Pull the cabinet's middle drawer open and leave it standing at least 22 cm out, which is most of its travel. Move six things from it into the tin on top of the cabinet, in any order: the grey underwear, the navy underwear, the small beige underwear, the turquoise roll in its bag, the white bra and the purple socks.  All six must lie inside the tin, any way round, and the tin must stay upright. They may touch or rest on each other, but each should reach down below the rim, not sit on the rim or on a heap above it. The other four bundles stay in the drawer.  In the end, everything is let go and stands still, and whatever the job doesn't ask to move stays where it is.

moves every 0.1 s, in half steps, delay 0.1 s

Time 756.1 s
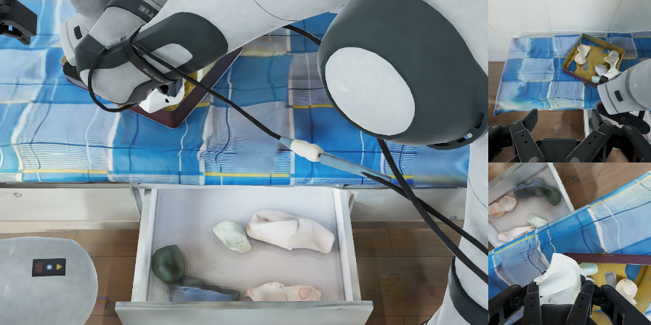C556 R461681415510597523411499545054e536565329 L417628391501588548600500498089e437580240

R492488602504508500490
R487486609504508500490
R489488591502506500490
R491488596502506500490
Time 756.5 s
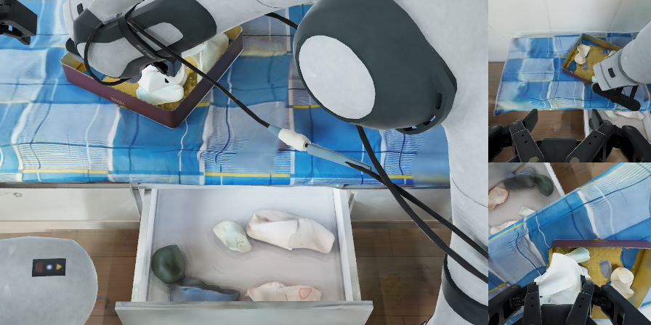C556 R460681427510597523412498547055e533570336 L417628391501588548600500498089e437580240

R490488602502508500490
R491488614504508500490
R492488598504508500490
R494488602504508500490
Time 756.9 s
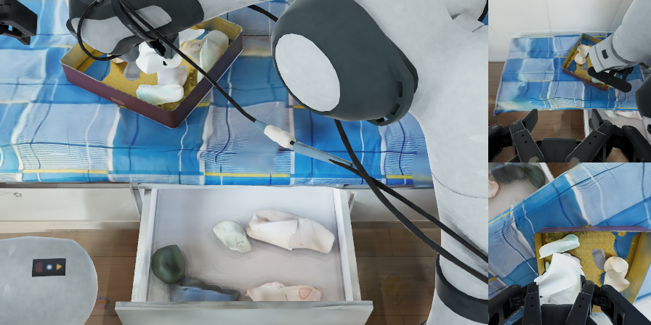C556 R459681439510597523413498549054e530576342 L417628391501588548600500498089e437580240

R494488604504508500490
R493486614504508500490
R494486598504506500490
R495496592504506500490
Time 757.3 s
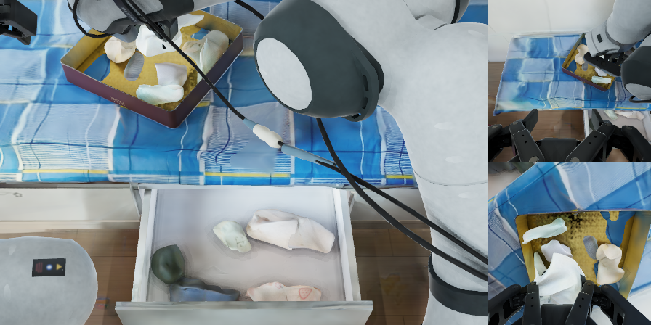C556 R457682450511597523414497552054e527584348 L417628391501588548600500498089e437580240

R496504584504506500490
R497506576504506500490
R497506570504506498490
R500502562504504498490
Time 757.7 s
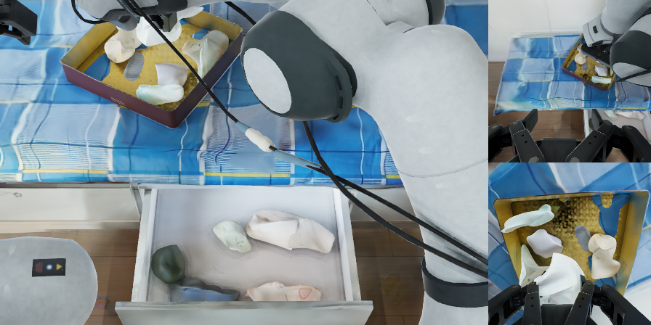C556 R456684459510597523415496553054e525592354 L417628391501588548600500498089e437580240

R501494552504504498490
R502494542
R505494535
R507496529
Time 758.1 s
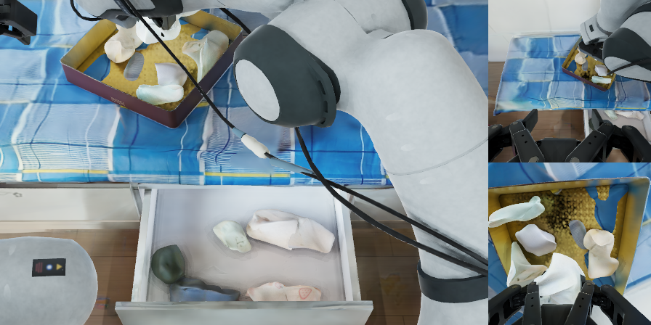C556 R455687463511597523416497554054e523598357 L417628391501588548600500498089e437580240

R509498527
R512500525
R512496525
R512490523
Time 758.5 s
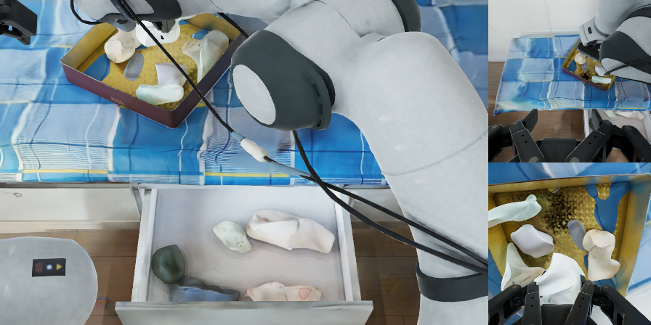C556 R455690464511597523416497554054e522601357 L417628391501588548600500498089e437580240

R510484525
R510480525506502501490
R510480523506502501490
R510480523506502501490
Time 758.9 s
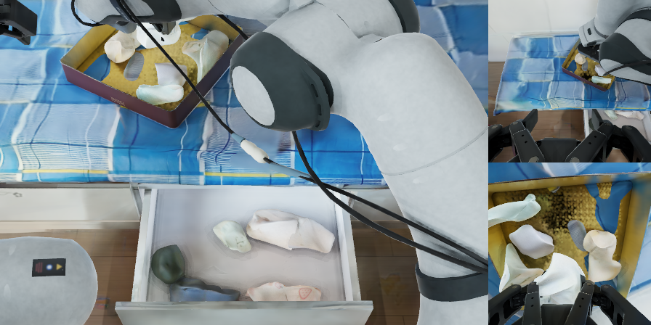C556 R455691464511597523416497554054e522601358 L417628391501588548600500498089e437580240

R508482521
R505488513
R501494506
hold
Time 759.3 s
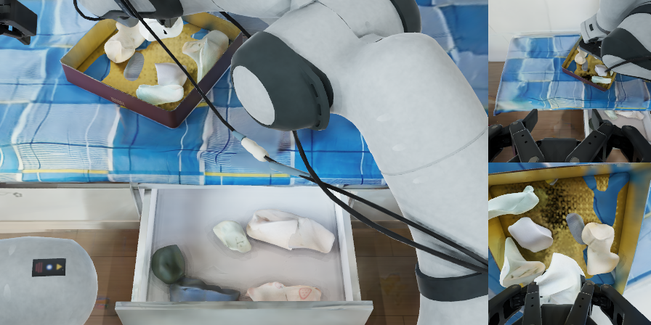C556 R456688467512596525416496555054e522602358 L417628391501588548600500498089e437580240

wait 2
R499516506502504502490
R501530514504508504490
R501554514504510504490
R501576512504510502490
R499578508502508502490
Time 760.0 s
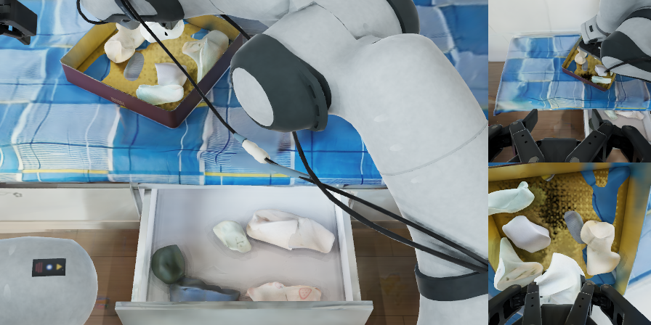C556 R457693468511596525418495556054e522604359 L417628391501588548600500498089e437580240

R498574504502506502490
R496558504
R496546504
R498532504
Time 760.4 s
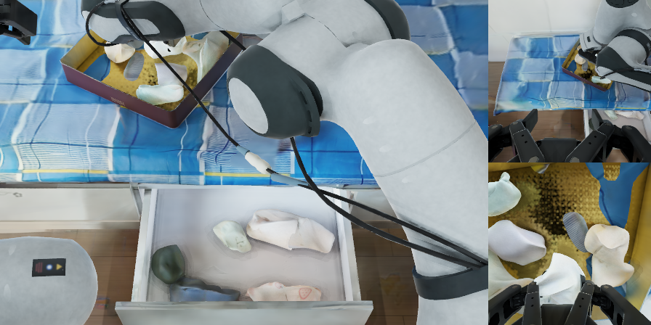C556 R457704468511596525418495557054e521608360 L417628391501588548600500498089e437580240

R497522506
R497514506
R497510506
R498510504
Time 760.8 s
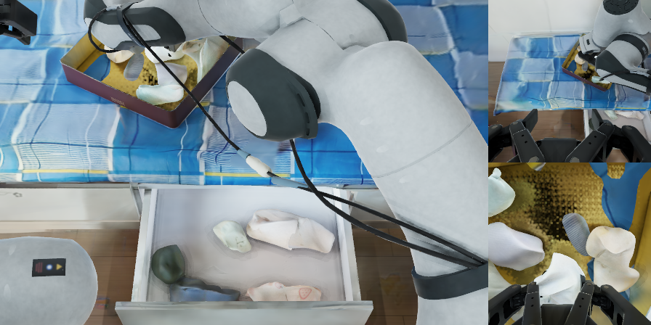C556 R457705468511596525418494557054e521609360 L417628391501588548600500498089e437580240

R498510504
R498506504502504500522
R498504504502504500522
R498502504502504500522
R498502504502502500516
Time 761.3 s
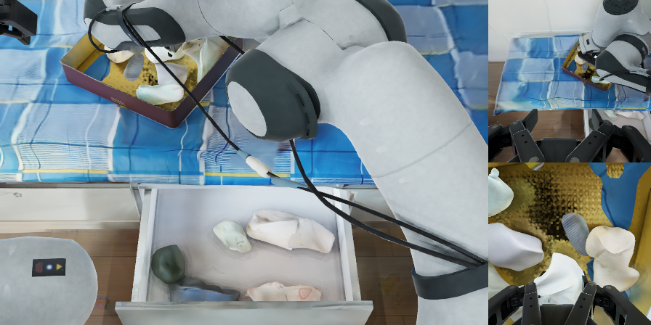C556 R456705469511596525418494557064e521609360 L417628391501588548600500498089e437580240

R496482498502502500508
R495464491
R495434473
R494406455498504500500
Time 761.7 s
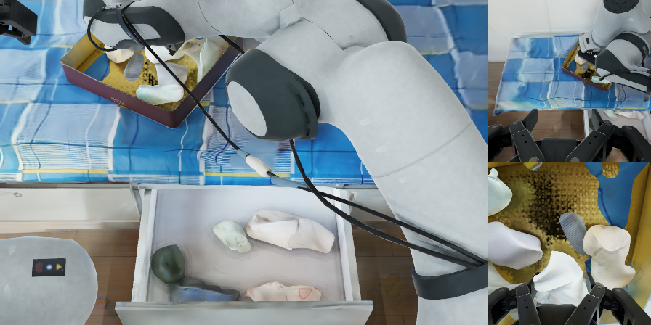C556 R456703469510596526418493557076e521608360 L417628391501588548600500498089e437580240

R505414424492506499500
R520432395486508499500
R530456376482508498500
R539476365480510500500
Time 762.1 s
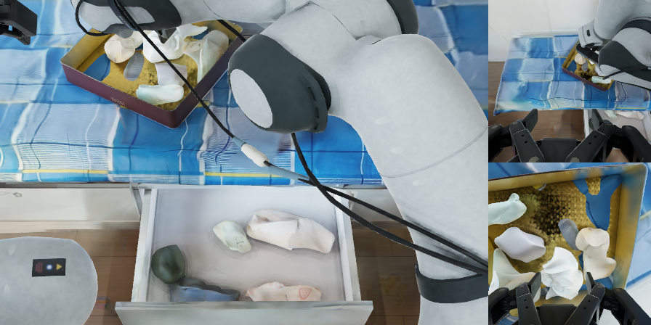C556 R453692465508596526419491558076e522600356 L417628391501588548600500498089e437580240

R544488360480510500500
R544494360480510500500
R537494385484506500500
R535494387486506503500
